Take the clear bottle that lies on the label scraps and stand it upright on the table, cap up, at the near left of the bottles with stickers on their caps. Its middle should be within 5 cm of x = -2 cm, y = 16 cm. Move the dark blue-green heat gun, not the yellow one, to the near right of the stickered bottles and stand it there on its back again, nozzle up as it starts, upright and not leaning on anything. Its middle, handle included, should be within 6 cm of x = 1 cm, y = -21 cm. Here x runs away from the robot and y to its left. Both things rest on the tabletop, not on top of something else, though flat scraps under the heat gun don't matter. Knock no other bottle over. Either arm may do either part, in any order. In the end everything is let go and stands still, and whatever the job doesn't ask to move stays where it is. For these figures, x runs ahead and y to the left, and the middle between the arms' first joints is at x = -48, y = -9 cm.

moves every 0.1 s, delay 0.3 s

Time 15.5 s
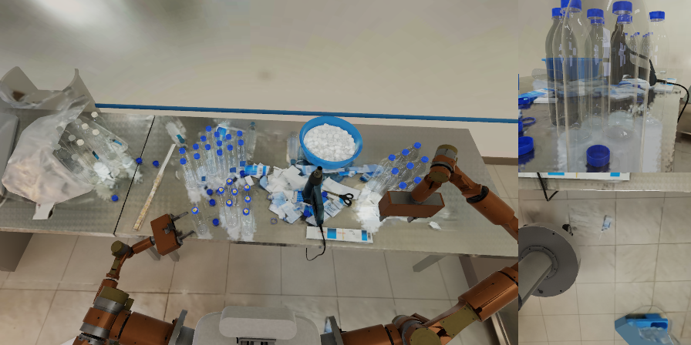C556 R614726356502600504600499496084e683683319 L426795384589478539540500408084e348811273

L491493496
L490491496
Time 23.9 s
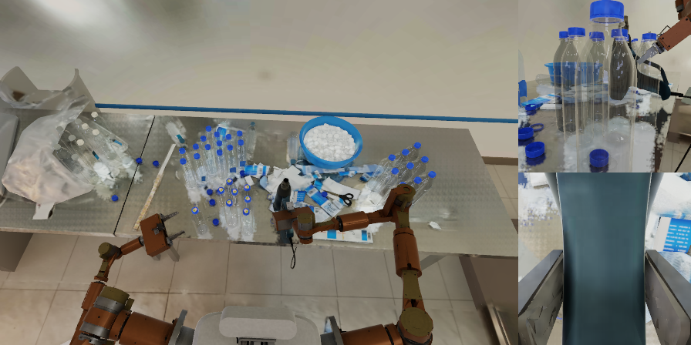C556 R531791400486565575598499519030e621734369 L418788381589478539540500408084e342808269

hold
hold
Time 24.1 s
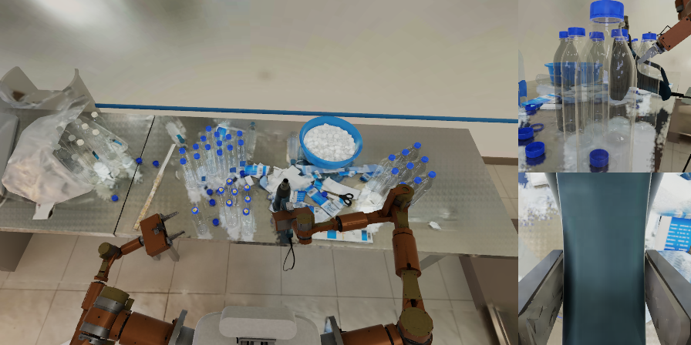C556 R531791400486565575598499519030e621734369 L418788381589478539540500408084e342808269

hold
hold
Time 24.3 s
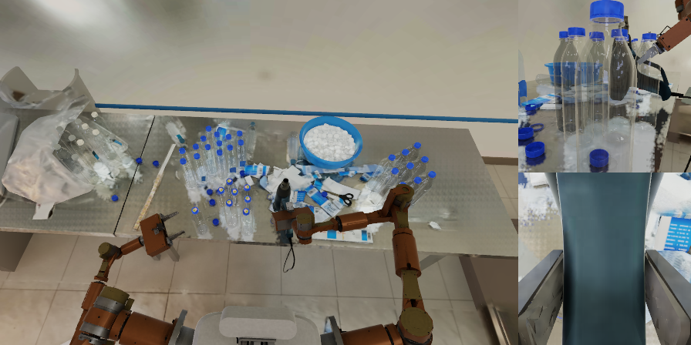C556 R531791400486565575598499519030e621734369 L418788381589478539540500408084e342808269

hold
R500501500
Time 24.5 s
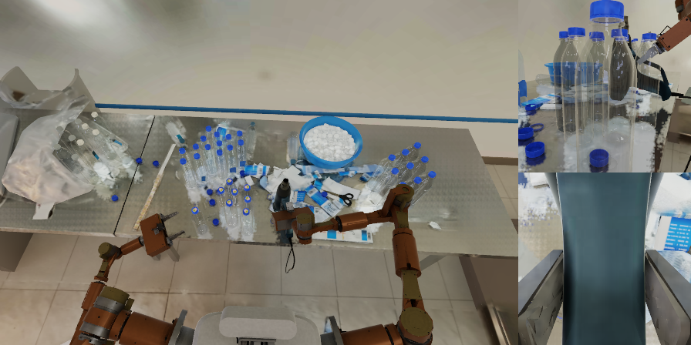C556 R531791400486565575598499519030e621734369 L418788381589478539540500408084e342808269

R499503500
R500503500
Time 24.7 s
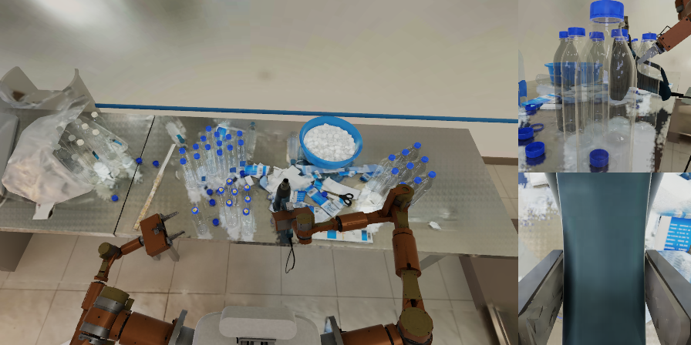C556 R531791400486565575598499519030e621734369 L418788381589478539540500408084e342808269

R500503500
R500503500e499492501
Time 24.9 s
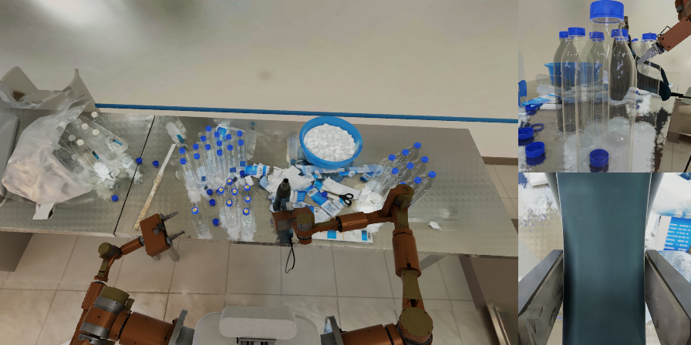C556 R531791400487565575598499518030e621734369 L418788381589478539540500408084e342808269

R500503500e499490501
hold
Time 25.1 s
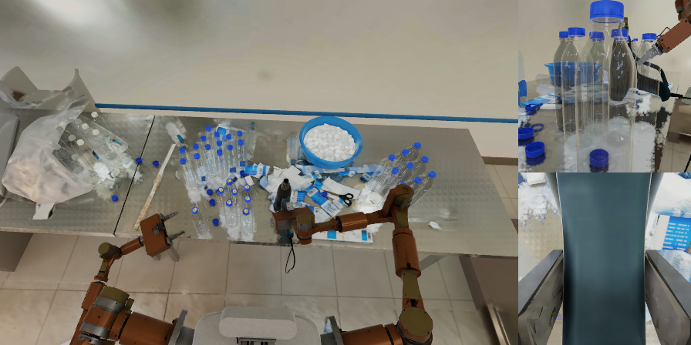C556 R531792401487565575598499518030e621734369 L418788381589478539540500408084e342808269

R500501500
R500502500
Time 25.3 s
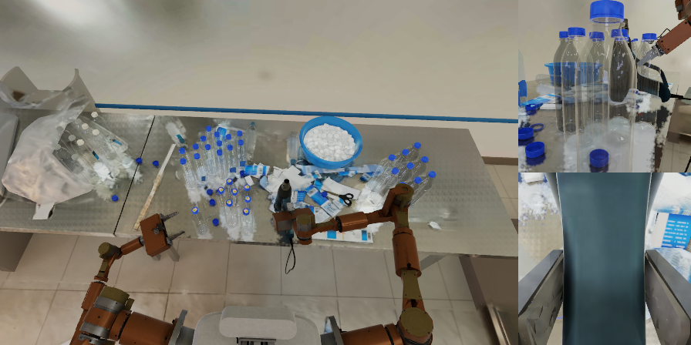C556 R532792401487565575598499518030e621733369 L418788381589478539540500408084e342808269

R500503500
R499503500e499492501
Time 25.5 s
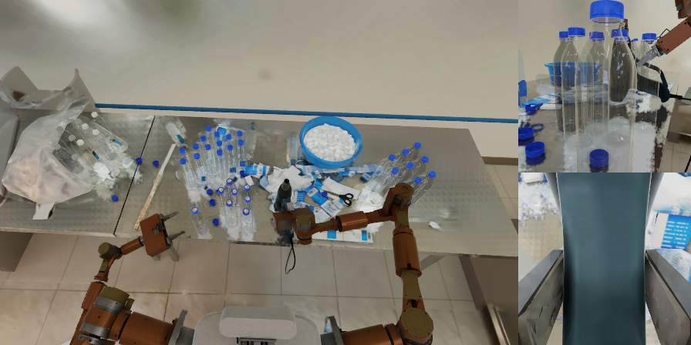C556 R532793401487565575598499518030e621732369 L418788381589478539540500408084e342808269

R500503500e499490501
R500502500
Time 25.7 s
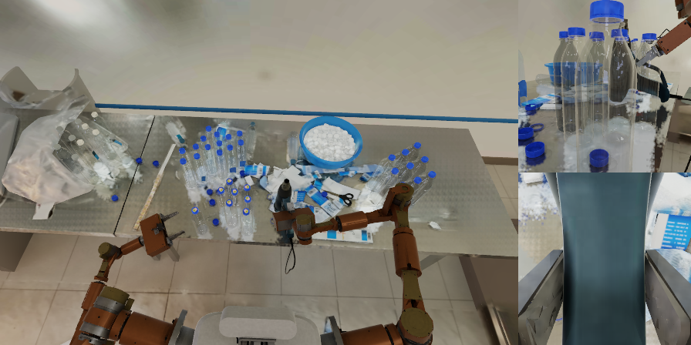C556 R532793401487564575598499517030e621732369 L418788381589478539540500408084e342808269

R500503500
R500503500
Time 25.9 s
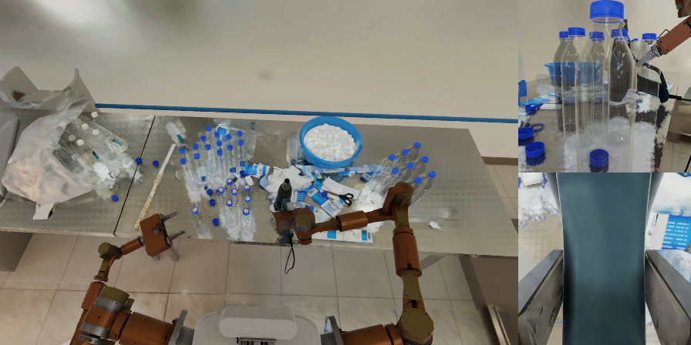C556 R532793401487564576599499517030e621730370 L418788381589478539540500408084e342808269

R500502499
R501502499e500495500
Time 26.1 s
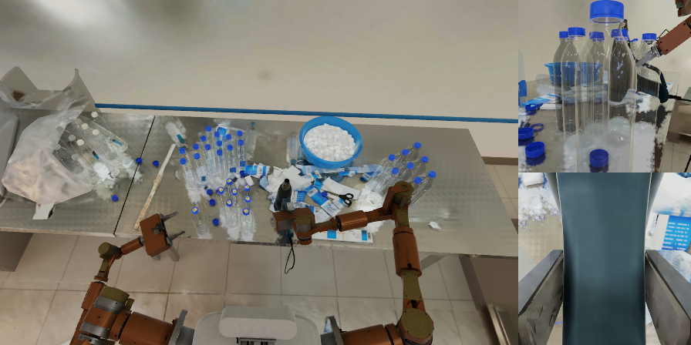C556 R532793402487564576599499517030e621730370 L418788381589478539540500408084e342808269

Re501495500
hold
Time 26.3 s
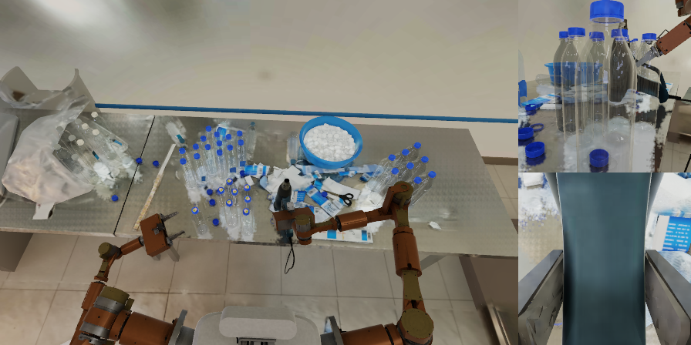C556 R532793402487564576599499517030e620730370 L418788381589478539540500408084e342808269

hold
hold
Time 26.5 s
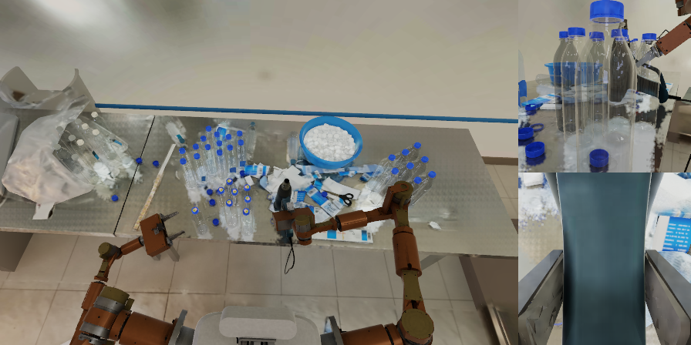C556 R532793402487564576598499517030e620729370 L418788381589478539540500408084e342808269

hold
R500500500500499501530
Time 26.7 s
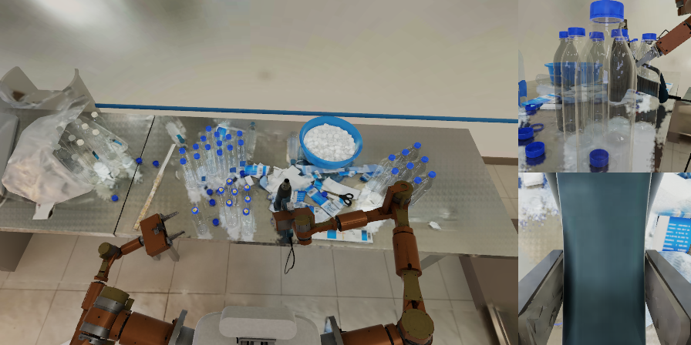C556 R532793402487564576598499517030e620729370 L418788381589478539540500408084e342808269

R500500500500499501530
R500500501500500500520
hold
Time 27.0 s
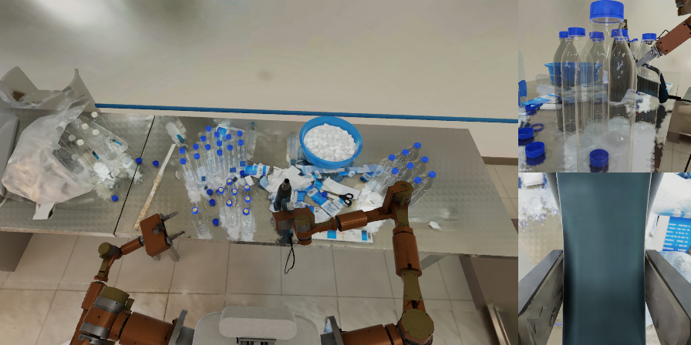C556 R531793401486564576598500518038e620729370 L418788381589478539540500408084e342808269

hold
hold
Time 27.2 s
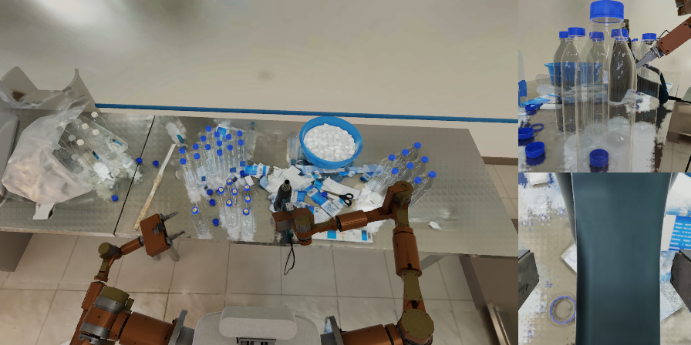C556 R531793401486564576598500519059e620729370 L418788381589478539540500408084e342808269

R501496495500500500525
R502493491500500500525
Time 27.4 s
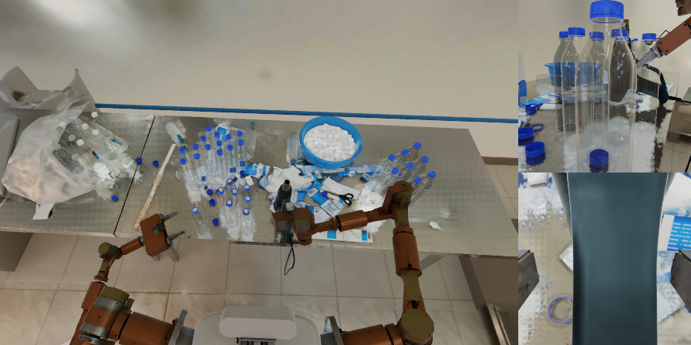C556 R531793401486564576598500519059e620729370 L418788381589478539540500408084e342808269

R502491491500500500507
R502491490
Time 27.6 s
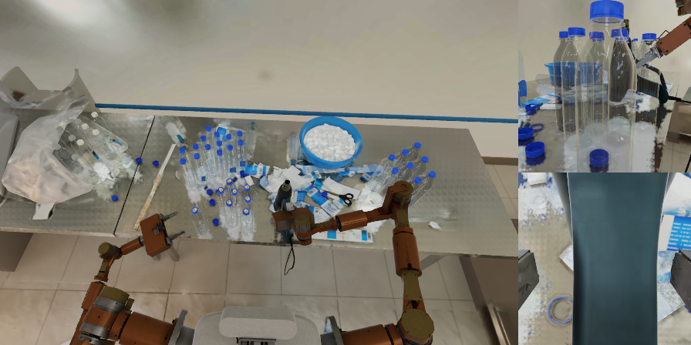C556 R531793400486564576598500519076e620729370 L418788381589478539540500408084e342808269

R502491490e495485502
R502491490e494482502
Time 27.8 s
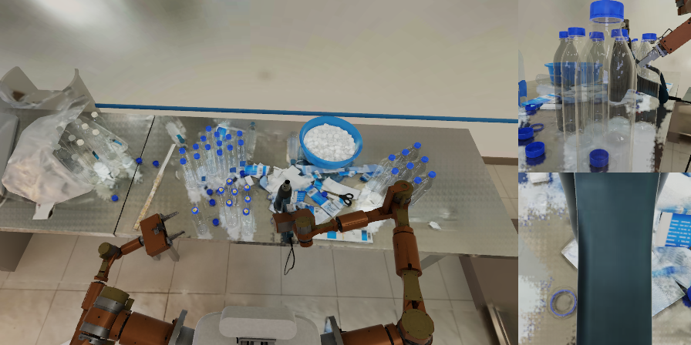C556 R531791398486564575598500519084e620728370 L418788381589478539540500408084e342808269

R502490490
R502491491
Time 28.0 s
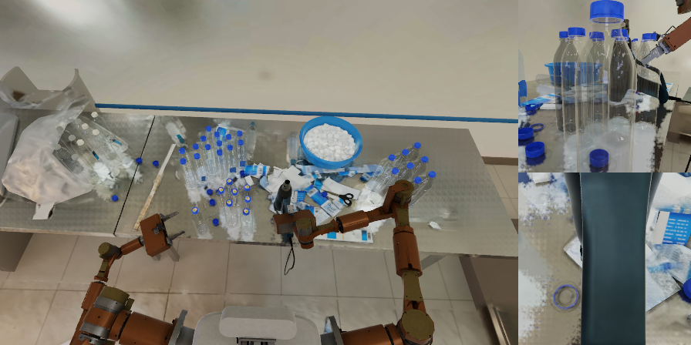C556 R532789396486564575598500518084e619725370 L418788381589478539540500408084e342808269

R502491491
R502491490e494484501
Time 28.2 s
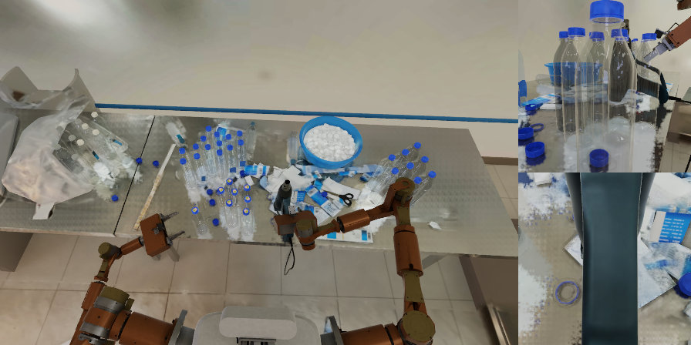C556 R533788394486564576598500518084e619723370 L418788381589478539540500408084e342808269

R501491490e493481501
R501490491
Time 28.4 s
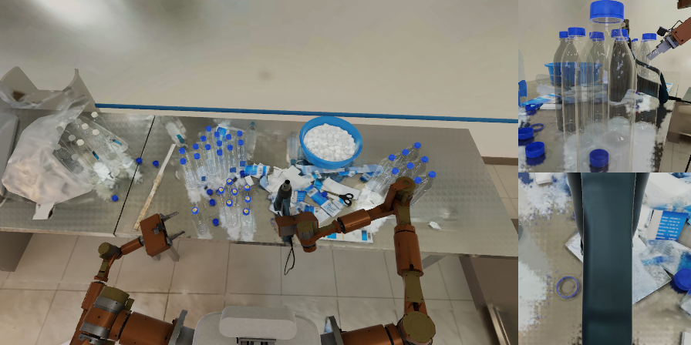C556 R533785392486564576598500518084e618720371 L418788381589478539540500408084e342808269

R501494495
R500498498
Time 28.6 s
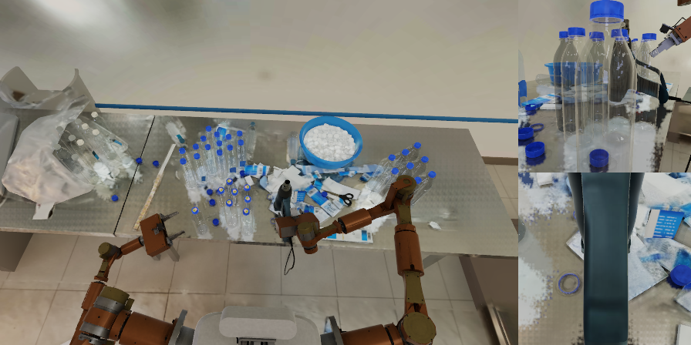C556 R533784390486564576598500518084e618718371 L418788381589478539540500408084e342808269

hold
hold
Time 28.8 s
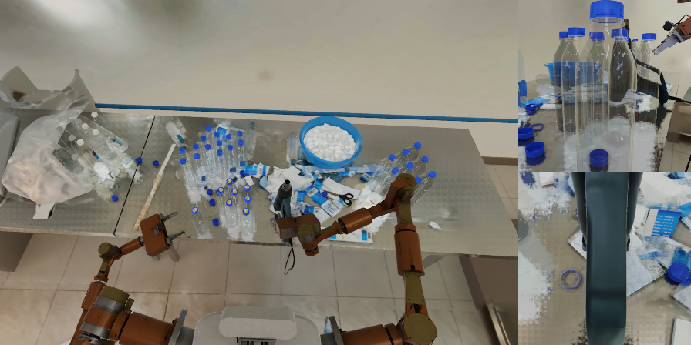C556 R534783389486564576598500518084e617716371 L418788381589478539540500408084e342808269

hold
hold
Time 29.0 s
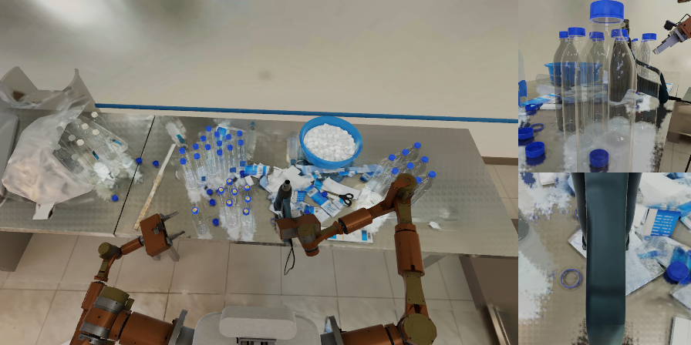C556 R534783388486564576598500518084e617716371 L418788381589478539540500408084e342808269

hold
hold
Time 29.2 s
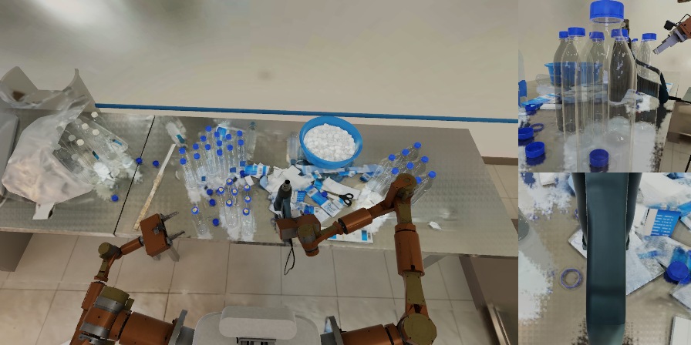C556 R534782388486564576598500518084e617716371 L418788381589478539540500408084e342808269

hold
hold
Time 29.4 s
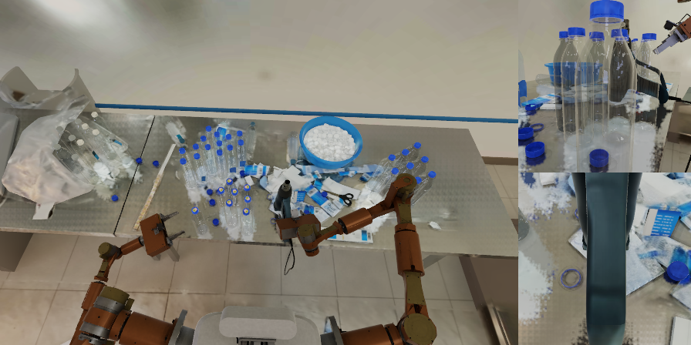C556 R534782388486564576598500518084e617716371 L418788381589478539540500408084e342808269

hold
hold
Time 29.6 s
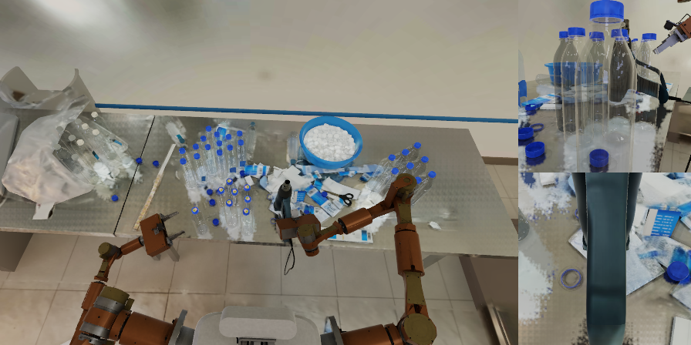C556 R534782388486564576598500518084e617716371 L418788381589478539540500408084e342808269

hold
hold
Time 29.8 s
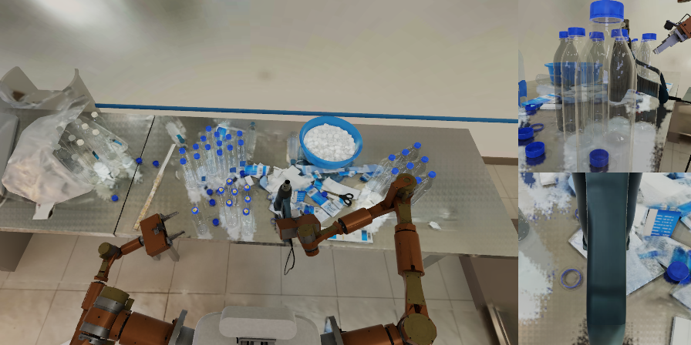C556 R534782388486564576598500518084e617716371 L418788381589478539540500408084e342808269

hold
hold
